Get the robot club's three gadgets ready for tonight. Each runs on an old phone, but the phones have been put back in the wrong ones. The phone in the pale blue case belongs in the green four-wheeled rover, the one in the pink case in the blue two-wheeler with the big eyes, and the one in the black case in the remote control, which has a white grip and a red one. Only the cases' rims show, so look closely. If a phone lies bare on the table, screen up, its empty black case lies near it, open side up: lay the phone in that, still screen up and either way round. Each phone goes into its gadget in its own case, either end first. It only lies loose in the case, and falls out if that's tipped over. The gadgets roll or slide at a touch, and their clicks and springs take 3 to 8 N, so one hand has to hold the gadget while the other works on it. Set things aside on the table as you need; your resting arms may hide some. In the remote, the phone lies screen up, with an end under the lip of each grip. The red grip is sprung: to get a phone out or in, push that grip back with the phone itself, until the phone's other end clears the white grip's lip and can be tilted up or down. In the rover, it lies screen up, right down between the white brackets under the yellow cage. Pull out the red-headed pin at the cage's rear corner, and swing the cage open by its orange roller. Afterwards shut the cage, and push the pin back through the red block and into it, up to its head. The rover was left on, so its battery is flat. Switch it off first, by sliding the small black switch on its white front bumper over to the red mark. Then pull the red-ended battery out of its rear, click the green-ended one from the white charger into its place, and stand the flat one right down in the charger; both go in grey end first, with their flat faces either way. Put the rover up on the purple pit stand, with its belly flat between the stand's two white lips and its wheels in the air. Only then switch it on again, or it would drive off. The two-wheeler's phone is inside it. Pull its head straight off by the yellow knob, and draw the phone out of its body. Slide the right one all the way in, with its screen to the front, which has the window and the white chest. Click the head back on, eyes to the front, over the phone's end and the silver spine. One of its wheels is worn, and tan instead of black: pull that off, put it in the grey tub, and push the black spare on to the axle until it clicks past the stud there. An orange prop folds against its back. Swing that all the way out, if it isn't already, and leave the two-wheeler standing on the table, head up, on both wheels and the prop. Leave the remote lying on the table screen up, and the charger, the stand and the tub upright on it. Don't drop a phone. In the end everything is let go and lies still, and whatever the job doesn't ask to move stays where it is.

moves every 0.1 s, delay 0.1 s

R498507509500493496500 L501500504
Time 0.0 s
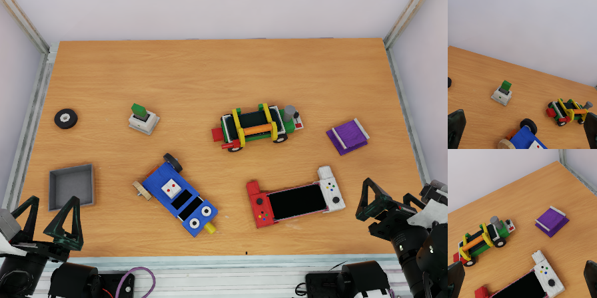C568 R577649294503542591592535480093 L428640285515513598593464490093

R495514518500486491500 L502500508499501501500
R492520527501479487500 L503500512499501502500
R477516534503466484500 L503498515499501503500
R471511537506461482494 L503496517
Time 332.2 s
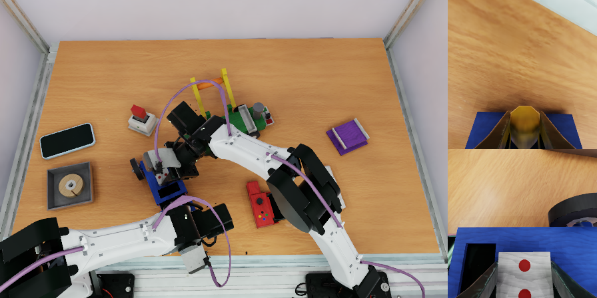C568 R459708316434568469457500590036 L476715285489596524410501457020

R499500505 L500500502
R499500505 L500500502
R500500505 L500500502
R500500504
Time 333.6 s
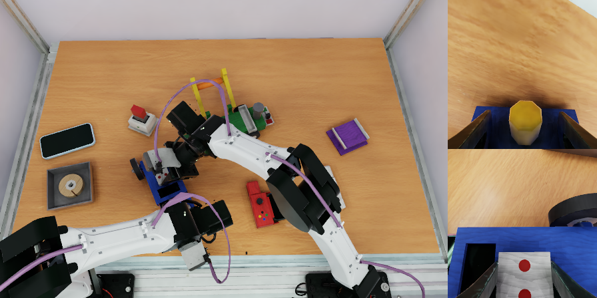C568 R458708316434568469457499590036 L475714287489596525411501455052

L501502495
L501502495
L501502496
L501501496
L501501496
L501501496
L501501497
L500501497
L504495489
L508489481
L511484475499500498500
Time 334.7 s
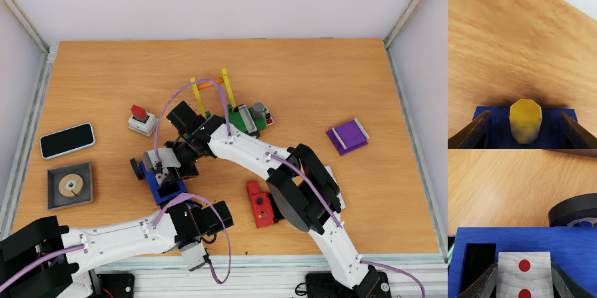C568 R458708316434568469457499590036 L477713284489596525410501457052

L512480474500498497500
R499489501 L510479478502492493500
R499477501 L510476481504487488500
R498466501497503501490 L510476486505484485500
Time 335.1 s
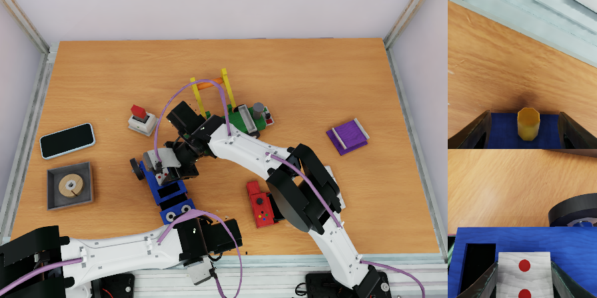C568 R459708316435569469457500590036 L481709277493596527411506454052

R497455501493505502490 L509477490506483484500
R493444501486509504490 L508481493506482484500
R490434500479513507490 L507484495505482484500
R487424500474516510490 L506486498505482482500
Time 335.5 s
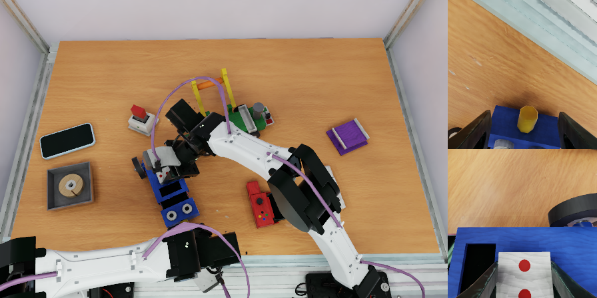C568 R460706317437572470463507593036 L484704274501595531420520443052

R486427500479513512490 L503490500504486486500
R484419499477513515490 L504491500504486485500
R483422496482508517490 L506493501503490488500
R482423494486504518490 L505495501502493490500
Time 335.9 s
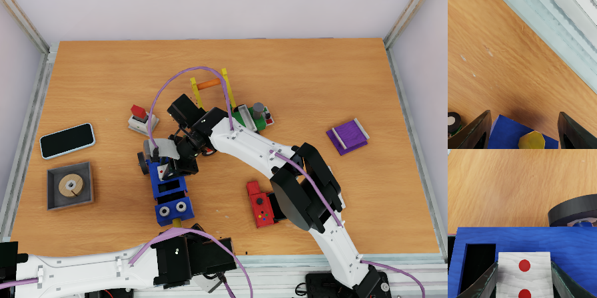C568 R460704319436570469477521595036 L484702274506594534429528436052

R483425494490501519490 L504496501502495493500
R483426495493500519490 L503497501501497494500
R483426495494499519490 L503497501501498495500
R483427495495498520490 L503497501501498495500
